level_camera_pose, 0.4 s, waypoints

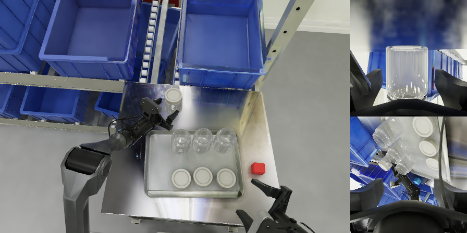R 202 603 79, -41 61 68, -38 56 -73, 85. L -27 769 459, 62 29 73, -76 0 65, 82. Camera 819, 1 88 48, 100 -1 0
R551651270459561568462556427085 L493692365562529573424500565082

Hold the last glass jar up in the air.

R550651270459561568462556427086 L500695372561530573423501564082
